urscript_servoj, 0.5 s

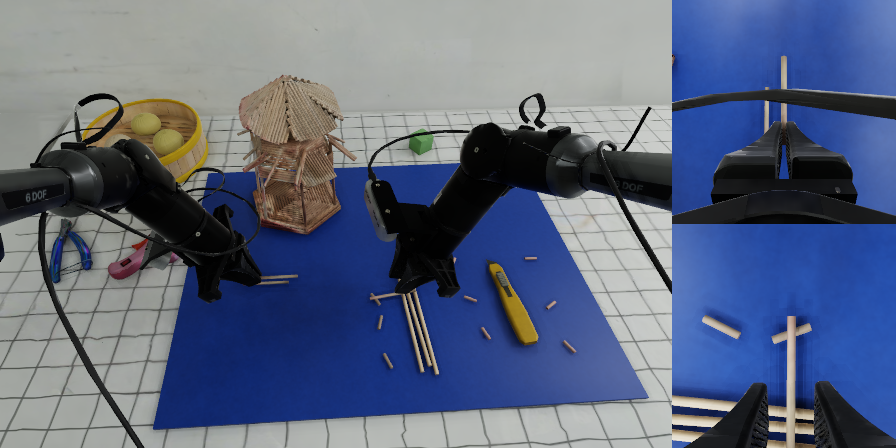R joints 23 120 -87 27 59 -88, 351 -40 48, -10 38 -92, 98 19 -3, 19. L joints -6 111 -72 -35 57 -76, 362 172 50, 0 -47 -88, -100 -3 1, 3. Camera 27 60 535, 66 -2 -75, -3 -100 0
servoj([0.4066, 2.0998, -1.5259, 0.4723, 1.0293, -1.5424]) # right
rq_move(206) # right
servoj([-0.0961, 1.9422, -1.2562, -0.6074, 0.9893, -1.3278]) # left
rq_move(248) # left

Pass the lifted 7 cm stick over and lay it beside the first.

servoj([0.4046, 2.0998, -1.5265, 0.4762, 1.0310, -1.5449]) # right
rq_move(205) # right
servoj([-0.0508, 1.9732, -1.2327, -0.6139, 0.9658, -1.2604]) # left
rq_move(255) # left
